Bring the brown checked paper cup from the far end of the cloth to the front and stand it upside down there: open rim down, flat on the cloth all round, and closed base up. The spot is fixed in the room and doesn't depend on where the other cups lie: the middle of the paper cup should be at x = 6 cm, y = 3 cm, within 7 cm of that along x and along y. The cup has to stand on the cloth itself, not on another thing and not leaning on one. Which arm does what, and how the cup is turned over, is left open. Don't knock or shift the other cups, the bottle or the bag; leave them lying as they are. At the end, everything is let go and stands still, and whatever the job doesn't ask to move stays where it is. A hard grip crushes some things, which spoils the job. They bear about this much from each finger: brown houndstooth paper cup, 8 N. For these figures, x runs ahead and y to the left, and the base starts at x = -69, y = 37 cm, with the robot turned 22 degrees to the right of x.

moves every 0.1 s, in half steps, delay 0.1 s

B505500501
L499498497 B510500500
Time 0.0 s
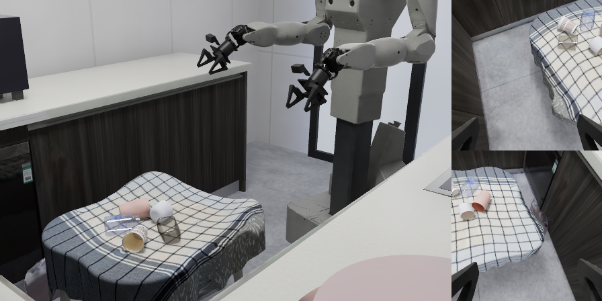C520 R478607783429559462445487582089e609580860 L559617666440565454448512585090e681580753 E500555

L499496497 B515499500
L499496497 B519499500
B520499501
B520499501
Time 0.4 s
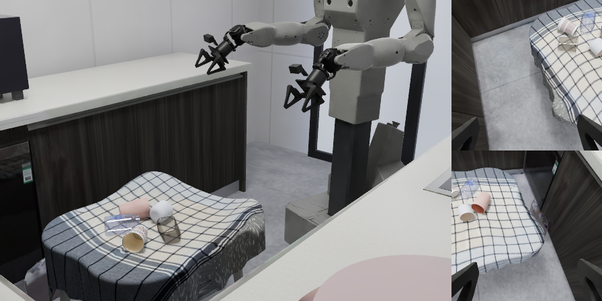C520 R475607781429559462445487582089e607580858 L556617664440565454448512585090e678580752 E500555

B520499500
B520499500
B520498501
B520498501
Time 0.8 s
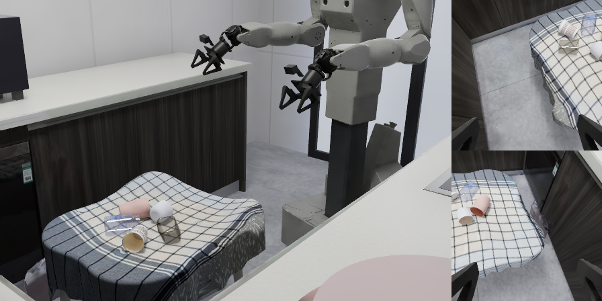C520 R471607779429559462445487582089e603580856 L552617662440565454448512585090e674580749 E500555

B520498500
B520498500
B520498501
B520498500
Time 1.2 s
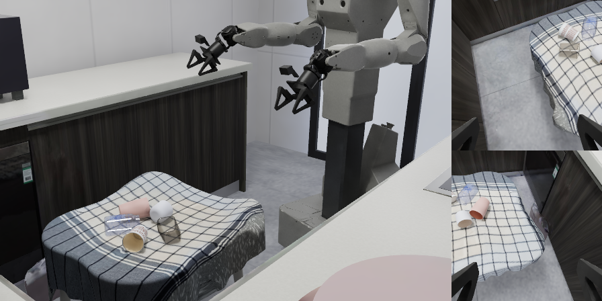C520 R467607776429559462445487582089e599580853 L548617659440565454448512585090e670580746 E500555

B520498500
B520498501
B520498501
B520497501
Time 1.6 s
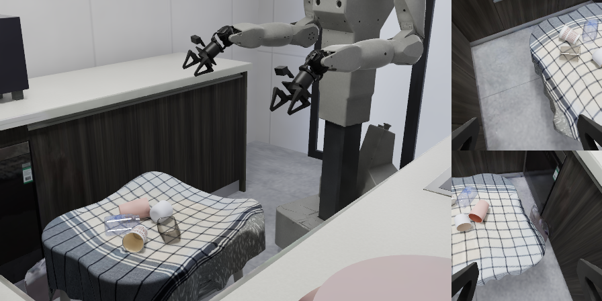C520 R463607774429559462444487582089e594580850 L544617656440565454448512585090e666580744 E500555

B520497501
B520497501
B520498500
B520498500
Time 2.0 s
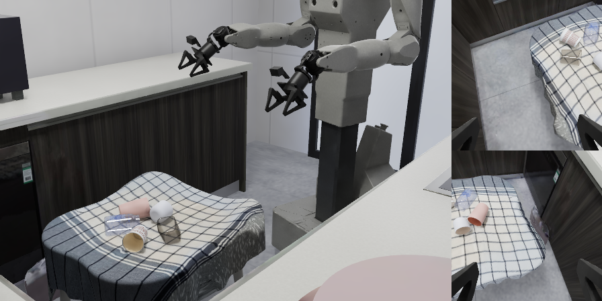C520 R459607771429559461444487582089e590580848 L540617654440565454448512585090e662580741 E500555

B520498501
B520498501
B520497501
B520497500
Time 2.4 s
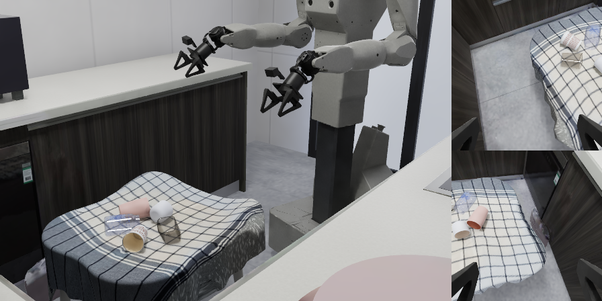C520 R454607768429559461444487582089e586580845 L536617651440565454448512584090e658580739 E500555

B520497500
B520498501
B520498501
B520498500
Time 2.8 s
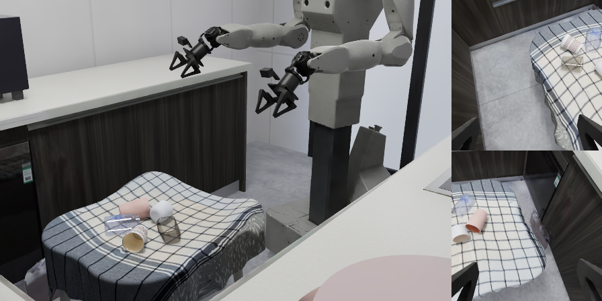C520 R450607766429559461444487582089e581580843 L532617649440565453448512584090e653580737 E500555

B520498501
B520498501
B520498500
B520497501
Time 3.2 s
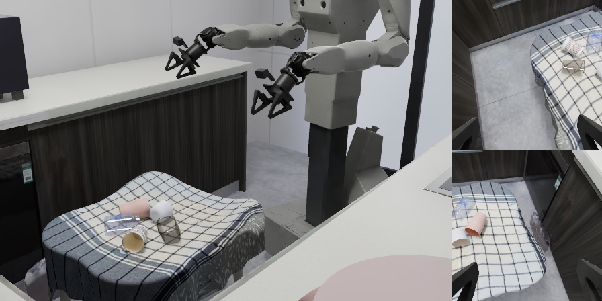C520 R446607763429559461444487582089e577580840 L528617646440565453448512584090e649580734 E500555

B520497501
B520497501
B520498500
B520498500
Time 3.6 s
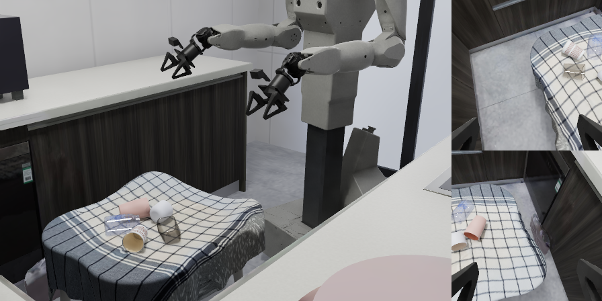C520 R442607760429559461444487582089e573580838 L524617644440565453448512584090e645580732 E500555

B520498501
B520498501
B520498500
B520497500
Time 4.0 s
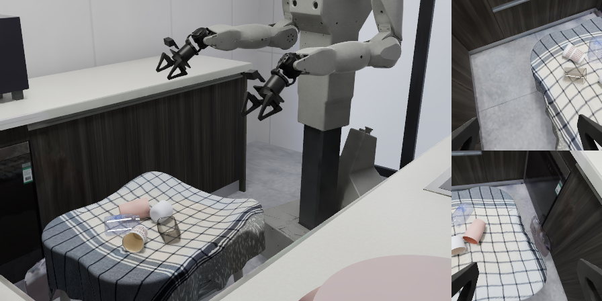C520 R438607758429559461444487582089e569580835 L520617641440565453448512584090e641580729 E500555

B520497501
B520497501
B520498501
B520498501
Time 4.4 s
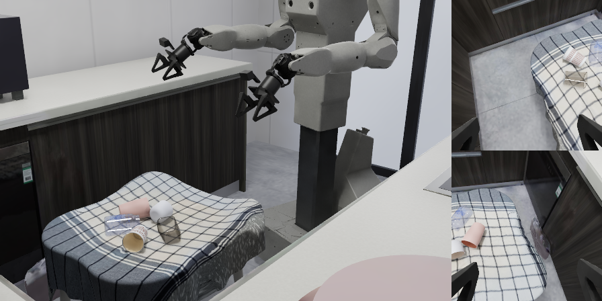C520 R433607755430559461444487582089e564580833 L516617638440565453448512584090e637580727 E500555

B520498500
B520498500
B520498501
B520498501
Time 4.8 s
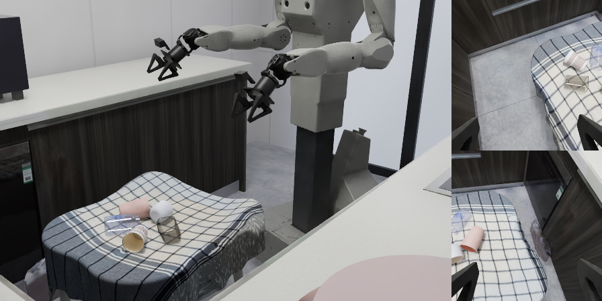C520 R429607752430559461444487582089e560580830 L512617636440565453447512584090e633580724 E500555

B520497501
B520497501
B520497500
B520498500
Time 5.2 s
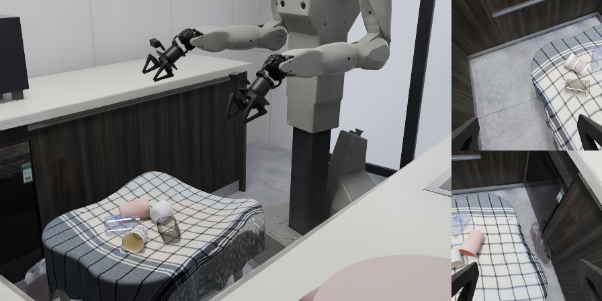C520 R425607750430559461444487582089e556580828 L508617633441565453447512584090e628580722 E500555

B520498501
B520498501
B520498501
B520498500
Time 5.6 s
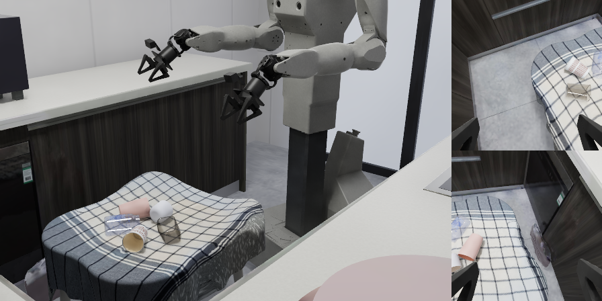C520 R421607747430559461444487582089e552580825 L504617631441565453447512584090e624580719 E500555

B520497500
B520497501
B520497501
B520498501
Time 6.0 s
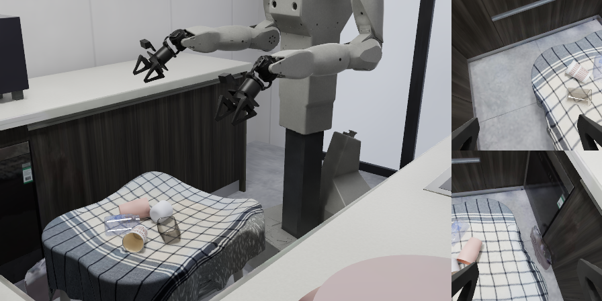C520 R417607744430559461443487581089e547580823 L499617628441565453447512584090e620580717 E500555

B520498501
B520498500
B520498500
B520498501
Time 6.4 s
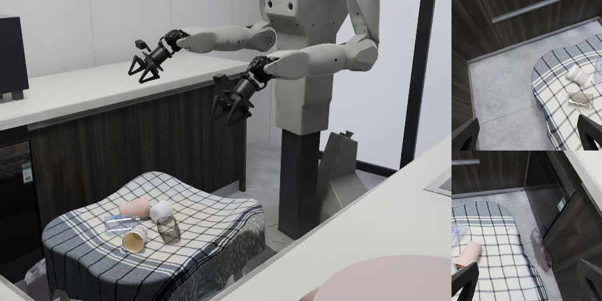C520 R413607741430559461443487581089e543580820 L495617625441565453447512584090e616580714 E500555

B520497501
B520497501
B520497501
B520498500
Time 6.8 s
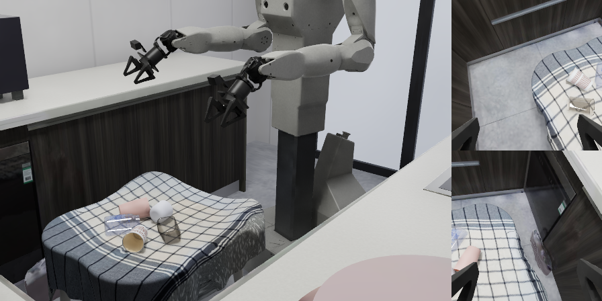C520 R408607739430559460443487581089e539580817 L491617623441565453447512584090e612580712 E500555

B520498500
B520498501
B520498501
B520498501
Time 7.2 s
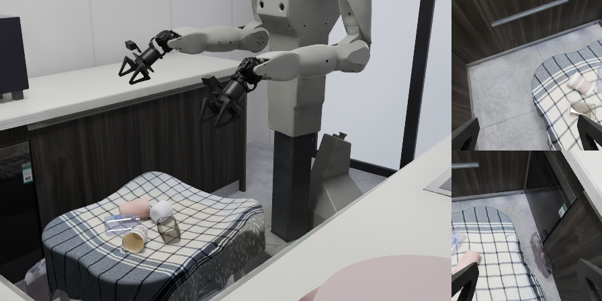C520 R404607736430559460443487581089e535580815 L487617620441565453447512584090e608580709 E500555

B519498501
B519497501
B519497500
B520497500
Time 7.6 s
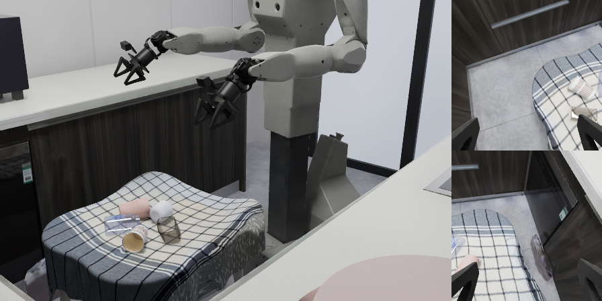C520 R400607733430559460443487581089e530580812 L483617618441565453447512584090e604580707 E500555

B515498500
B510498500
B506498500
hold
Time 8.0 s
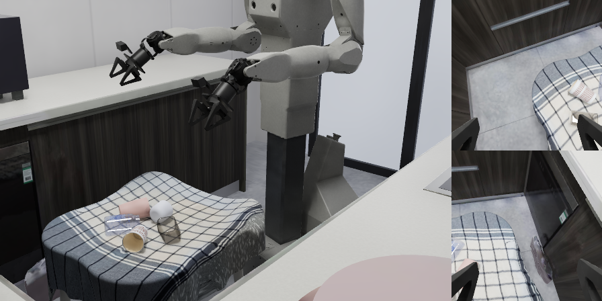C520 R397607731430559460443487581089e527580811 L480617616441565453447512584090e601580705 E500555

hold
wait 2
R501508503499500502500 L489518505493510488500
R499516504498500503500 L480534508488518478500
R498522506498500503500 L474540507484524473500
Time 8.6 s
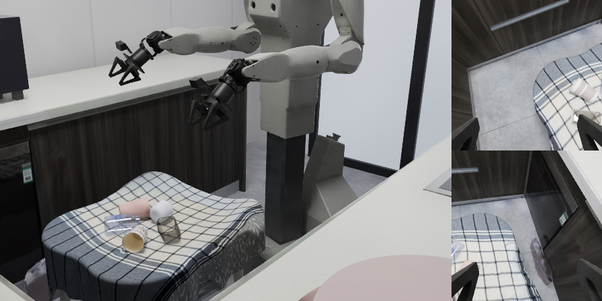C520 R396606731429558459443487581089e527580810 L479619617442567453451517585090e600580703 E500555

R502532511499500502500 L479536496483522475500
R501530513498500503500 L478534493484522473500
R502528511 L479536496486522474500
R502528511499500502500 L475534498486524474500
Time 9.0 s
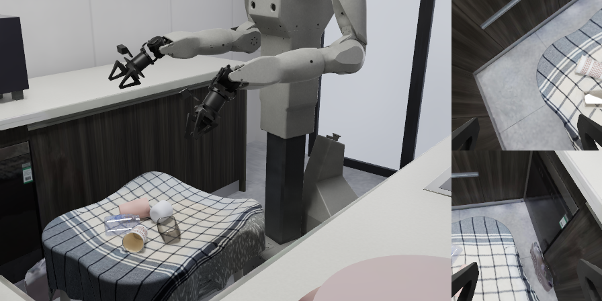C520 R396610732428555458443487581089e528580811 L474628620448573456471533590090e599578691 E500555

R501526510498498503500 L475534498486524474500
R499528512498498503500 L477534495486526474500
R500530514498500503500 L477532492487526477500
R500528514 L476532489487524477500e463484454
